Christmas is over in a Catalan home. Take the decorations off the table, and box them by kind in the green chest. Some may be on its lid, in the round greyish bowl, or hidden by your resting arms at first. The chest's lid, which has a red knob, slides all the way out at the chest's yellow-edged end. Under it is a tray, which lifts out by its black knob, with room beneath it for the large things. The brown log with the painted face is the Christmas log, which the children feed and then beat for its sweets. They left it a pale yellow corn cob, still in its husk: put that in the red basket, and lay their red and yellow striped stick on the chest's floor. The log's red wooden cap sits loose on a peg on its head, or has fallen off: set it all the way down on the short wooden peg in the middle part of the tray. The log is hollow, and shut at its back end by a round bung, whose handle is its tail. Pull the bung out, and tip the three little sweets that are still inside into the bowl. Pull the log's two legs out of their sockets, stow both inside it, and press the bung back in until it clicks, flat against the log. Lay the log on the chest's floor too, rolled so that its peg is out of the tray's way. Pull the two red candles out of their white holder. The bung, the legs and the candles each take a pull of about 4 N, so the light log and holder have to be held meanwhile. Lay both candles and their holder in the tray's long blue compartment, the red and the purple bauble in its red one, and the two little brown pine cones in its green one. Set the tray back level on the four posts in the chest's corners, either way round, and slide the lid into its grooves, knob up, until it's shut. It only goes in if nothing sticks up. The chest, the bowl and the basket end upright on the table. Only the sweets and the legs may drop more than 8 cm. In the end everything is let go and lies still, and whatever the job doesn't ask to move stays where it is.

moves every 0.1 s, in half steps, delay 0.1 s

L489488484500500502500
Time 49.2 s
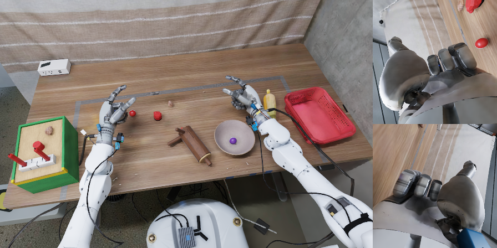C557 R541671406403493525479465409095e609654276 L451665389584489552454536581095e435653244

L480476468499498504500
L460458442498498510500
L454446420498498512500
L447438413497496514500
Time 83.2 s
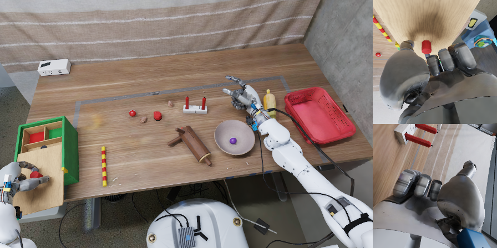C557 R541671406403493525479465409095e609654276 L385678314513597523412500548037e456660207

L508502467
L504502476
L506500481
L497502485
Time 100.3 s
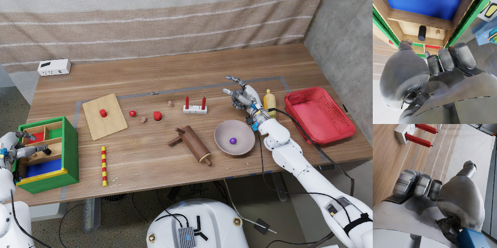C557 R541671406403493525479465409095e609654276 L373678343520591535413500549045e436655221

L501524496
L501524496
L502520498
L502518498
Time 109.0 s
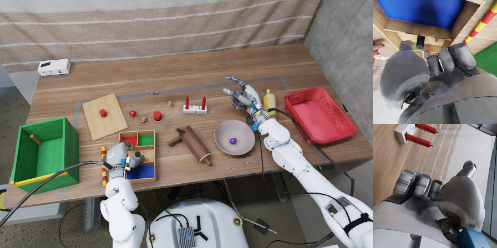C557 R541671406403493525479465409095e609654276 L454702346525592531423500564041e466662206

L503504496
L502504498
L502460498
L502418498
L503386505504500501529
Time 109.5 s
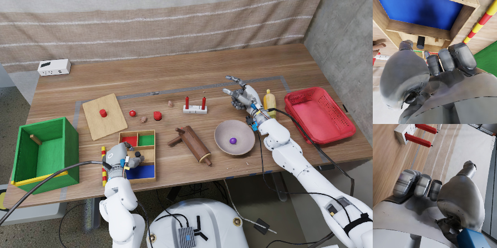C557 R541671406403493525479465409095e609654276 L454698345526592529423502563041e466662207

L503384505504502501529
L505428505502502500515
L501468506
L504496503
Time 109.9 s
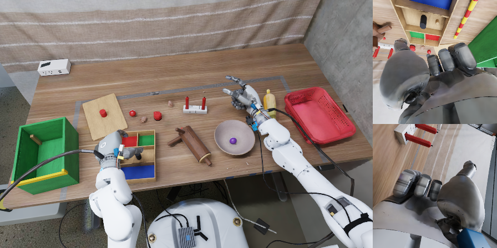C557 R541671406403493525479465409095e609654276 L454681345525592530423501563069e464662209

hold
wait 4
L503504507e501502506
L507516528498504502500e497506528
L512532557495508503500e491510557
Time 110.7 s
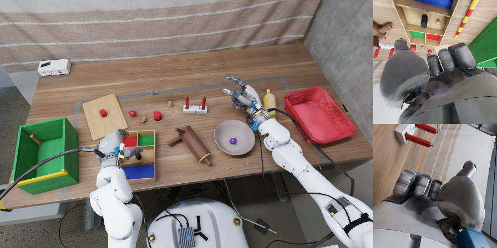C557 R541671406403493525479465409095e609654276 L455682346525592529423501564069e464663212

L517542585493510505500e488510587
L517546605492512509500e484506609
L517542617490514510500e482498621
L510532620490514512500e482490629
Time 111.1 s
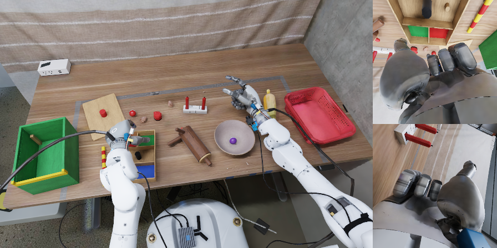C557 R541671406403493525479465409095e609654276 L458691363523595522428502569069e461664228

L505522617492514513500e483480625
L498514608492512513500e483472615
L493506590492508513500e485470601
L491498570494506511500e490472577
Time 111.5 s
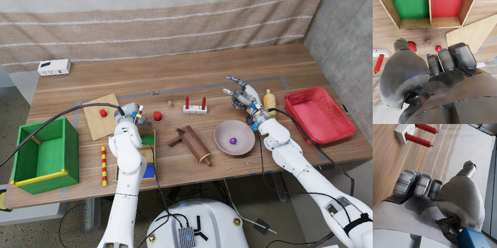C557 R541671406403493525479465409095e609654276 L458696384517598513434501575069e458661250

L494496544497504506500e493480548
L499498518e498490522
L501500504
hold
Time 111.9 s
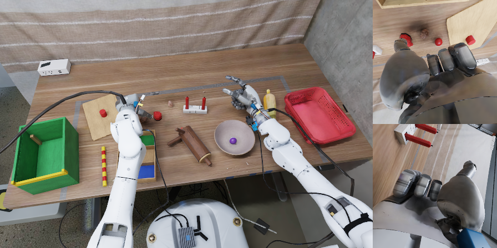C557 R541671406403493525479465409095e609654276 L457696391514598511435500576069e457657259

hold
hold
L496510499500502500479
L491520496500502500479
L479536492500500502493
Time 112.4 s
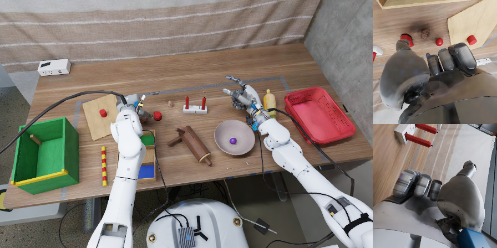C557 R541671406403493525479465409095e609654276 L458697391514598511436500577055e456657259

L473550491
L479554490
L485550493
L493536497
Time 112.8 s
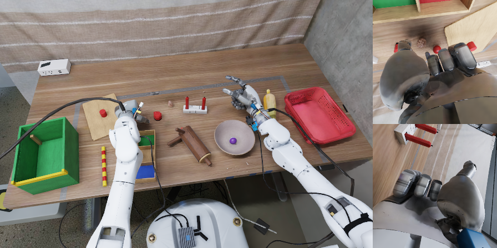C557 R541671406403493525479465409095e609654276 L454705390513599511437500577050e456658257

L496526497
L500512500498498498460
L500504498498498498460
L498498500500500500478
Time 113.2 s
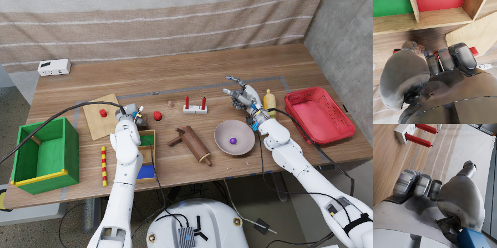C557 R541671406403493525479465409095e609654276 L454710389513599510436501577022e456658257

L498498500500500500484
L498500500500500500484
L498500500500498500484
L498492502
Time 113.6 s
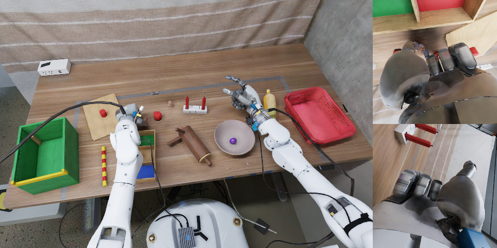C557 R541671406403493525479465409095e609654276 L454709389513599510436501577019e456658257

L500486500
L500462502
L498440502
L497416504
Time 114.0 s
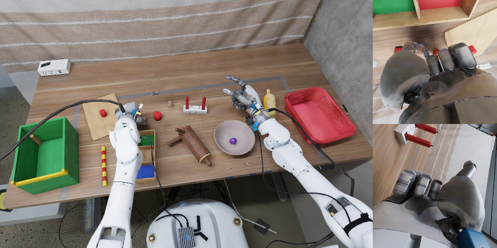C557 R541671406403493525479465409095e609654276 L454705389514599509436502577019e456658257

L497404504
L499420506
L499440506
L498472502
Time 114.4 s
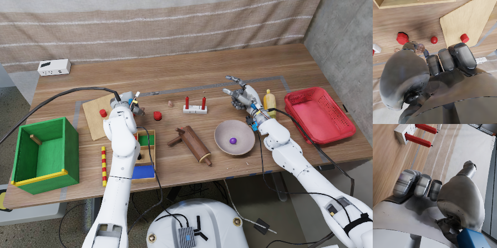C557 R541671406403493525479465409095e609654276 L454690389513599510436501577019e454657259

L498490502
hold
hold
L501502482
L503504464500494500490
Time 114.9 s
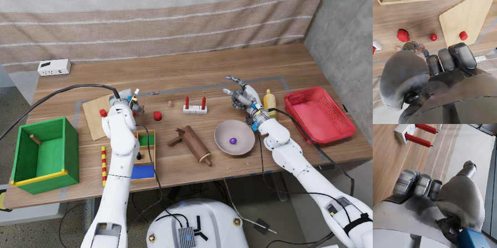C557 R541671406403493525479465409095e609654276 L454687389513599510436501577019e453657258

L507510442500490502490
L517512430498490502490
L523514433498492500490
L520512435498492500490
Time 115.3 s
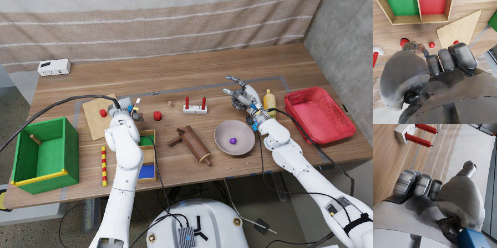C557 R541671406403493525479465409095e609654276 L454688378511599511431500572019e455660250

L519512428498490500490
L521512433498490500490
L522528437498492500490
L519544441498494500490
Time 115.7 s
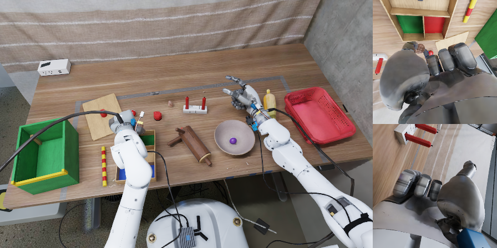C557 R541671406403493525479465409095e609654276 L456690366509599511425499566019e458663240

L515554462
L509556483
L503540494
L503526494
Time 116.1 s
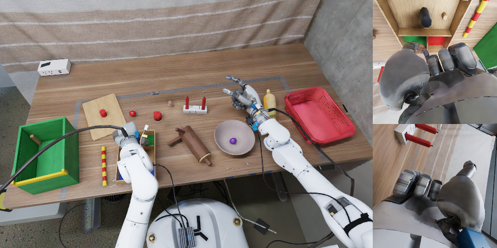C557 R541671406403493525479465409095e609654276 L458699360509599511424500565019e461664233

L502510498500498500520
L502506500500498498520
L502502500500500498515
hold
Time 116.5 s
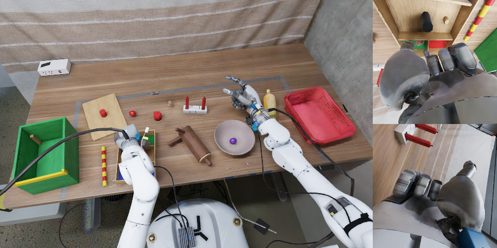C557 R541671406403493525479465409095e609654276 L458701359509599511424500564032e462664232

hold
hold
hold
L500460500
L500418500
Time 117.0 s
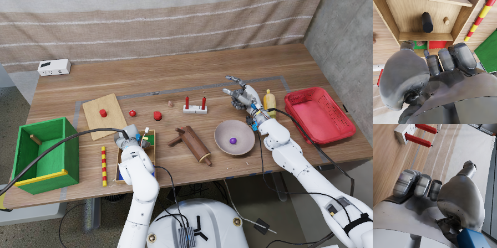C557 R541671406403493525479465409095e609654276 L458701359510599510424501565033e461664233

L501390506502500500537
L505390507502500500537
L505432507504502501519
L505474507
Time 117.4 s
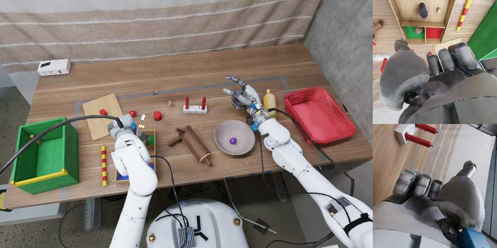C557 R541671406403493525479465409095e609654276 L458683359509599510423501564068e459663237

hold
hold
hold
L507502507498504502500e499498508
L519510528497514507500e493496525
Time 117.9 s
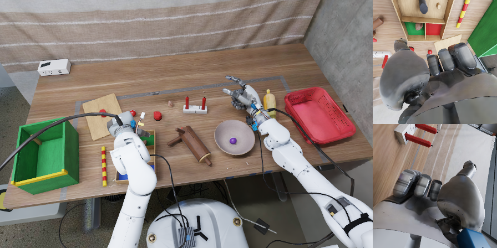C557 R541671406403493525479465409095e609654276 L458681360509599510424500565069e458663239

L532518555493526515500e485490546
L543524575492538523500e478482565
L547526588491548527500e471474578
L546530592489552528500e467464588
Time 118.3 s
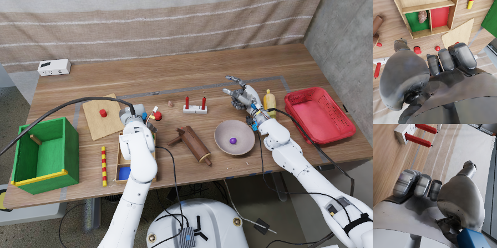C557 R541671406403493525479465409095e609654276 L466686370499600504440496580069e455660248

L536530590489552528500e464456593
L525526582489552526500e465448591
L513520572490546522500e468446584
L501512559491540517500e472446574
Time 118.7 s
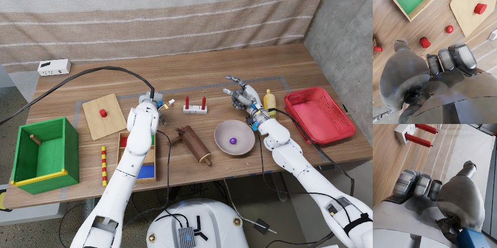C557 R541671406403493525479465409095e609654276 L474693386482598499475496597069e448652264

L494506546492532513500e476450561
L486500532494522509500e481458545
L490496521497514506500e489472528
L494498509497506504500e495488513
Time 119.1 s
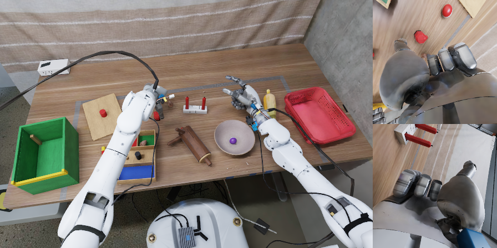C557 R541671406403493525479465409095e609654276 L473694394475597499496500600069e444644274

hold
hold
hold
hold
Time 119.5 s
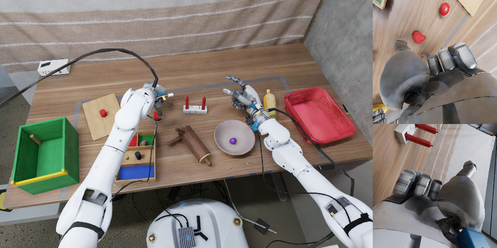C557 R541671406403493525479465409095e609654276 L473694395474597498497501600069e443643276

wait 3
L491516502502500500489
L483532505502498500489
L477552502
L476562500
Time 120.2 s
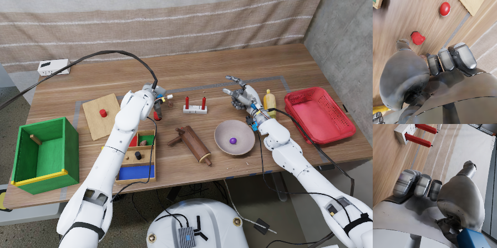C557 R541671406403493525479465409095e609654276 L471698396474597500497500600061e444643276

L486550497
L494534497
L502514498500500500460
L502506498500500500460
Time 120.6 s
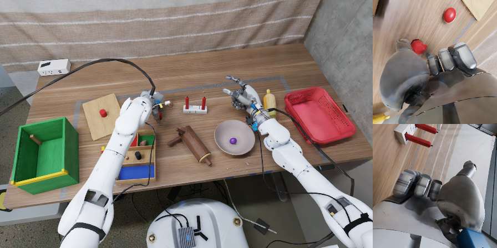C557 R541671406403493525479465409095e609654276 L469706396474596499496500600047e444643275

L502502500500500500469
L502500500500500500472
L500500500500500500472
L500502500500500498472
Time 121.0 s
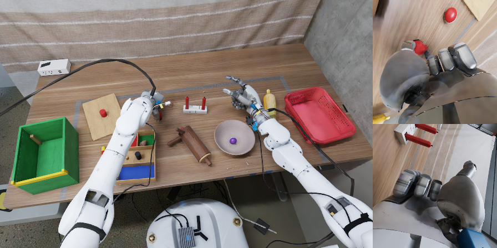C557 R541671406403493525479465409095e609654276 L469706396473596499497500600031e444643275

L500494500
L498488500
L498462500
L496438501
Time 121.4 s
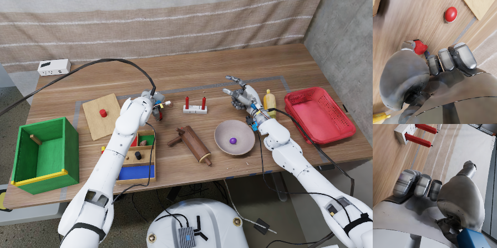C557 R541671406403493525479465409095e609654276 L469705395474597498497501600031e444643275

L497414506
L495402507
L497416507
L497438507
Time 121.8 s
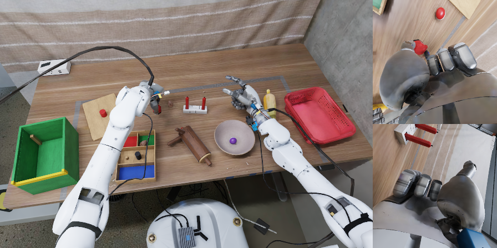C557 R541671406403493525479465409095e609654276 L469690395474597498497501600031e442641276

L497470504
L495486503
L496496501
L496496501
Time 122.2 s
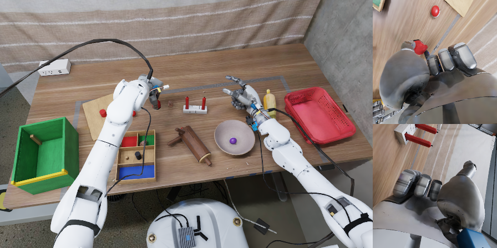C557 R541671406403493525479465409095e609654276 L469685396474597499497500600031e441640277

L498496502
hold
hold
hold
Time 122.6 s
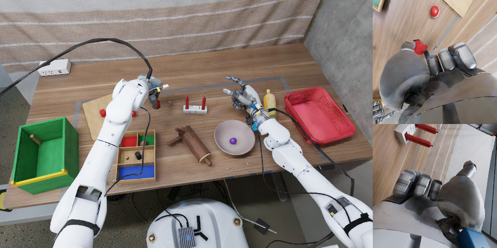C557 R541671406403493525479465409095e609654276 L469684396474597499497500600031e440640276

hold
L490504480500506502490
L479506459500512502490
L468512443500516502490
L465512437500520500490
L461514434500520500490
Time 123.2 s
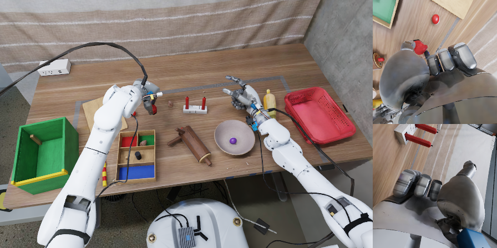C557 R541671406403493525479465409095e609654276 L465685388474596501506500600031e434641270

L473510458500510500490
L475510459500510502490
L476510445500518500490
L461512434500520502490
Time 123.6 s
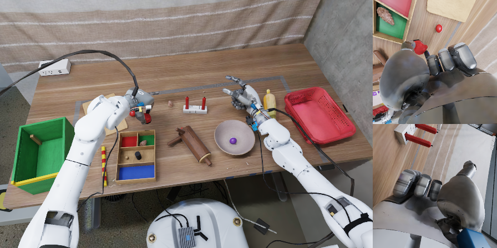C557 R541671406403493525479465409095e609654276 L460687377474596504517500598031e426640262

L473510458500512502490
L475510459500512500490
L474510444500516500490
L460514433500518502490
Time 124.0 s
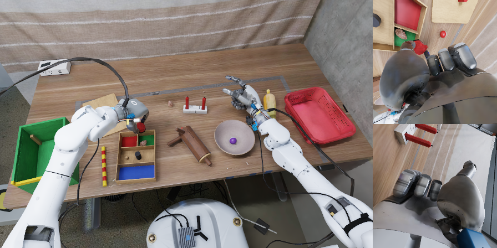C557 R541671406403493525479465409095e609654276 L454688368474596508529500596031e420638253

L476510457500512500490
L475510459500510502490
L478510453500514500490
L474512452498514500490
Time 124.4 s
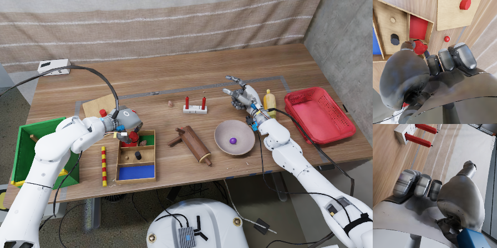C557 R541671406403493525479465409095e609654276 L449689358474596511538500592031e414634246

L477510461498510500490
L482508468500508502490
L489506482
L495504485500504500490
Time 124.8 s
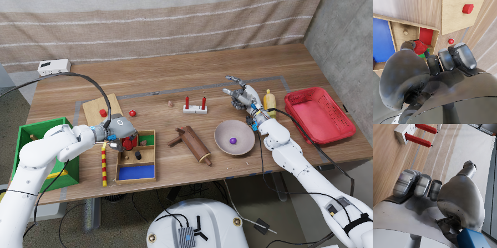C557 R541671406403493525479465409095e609654276 L445691351474596512545501589031e411630241

L495504485
L491504484500504500490
L493504484500506500490
L490504486
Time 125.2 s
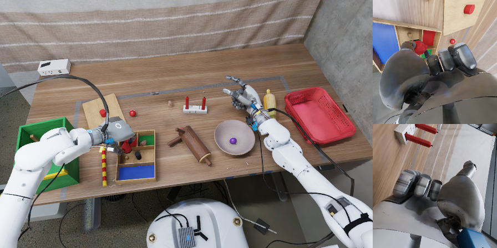C557 R541671406403493525479465409095e609654276 L444691348475596513548501588031e410629239

L490506486498502500490
L492506486498504500490
L497504493
hold
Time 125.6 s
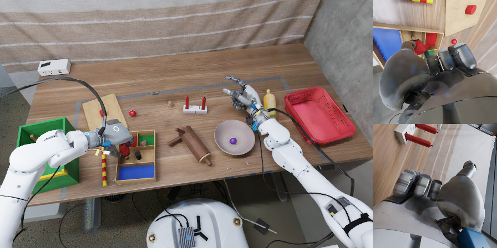C557 R541671406403493525479465409095e609654276 L443692346475596513550501587031e409628238

hold
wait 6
L498504500
L496508499500498498490
L496524497
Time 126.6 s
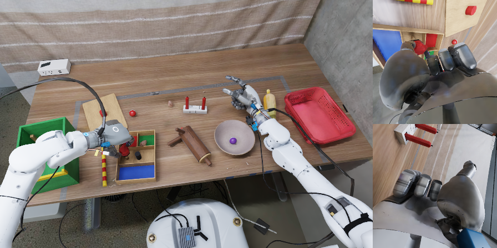C557 R541671406403493525479465409095e609654276 L442692346475596513550501587031e409628238

L496538497
L498542498
L500540498
L502530498
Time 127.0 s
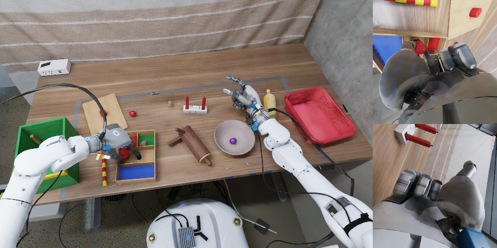C557 R541671406403493525479465409095e609654276 L441699346476596513549500587031e410630238

L502520498
L502508500500498500514
L500504500500498500513
L500500500500500500511
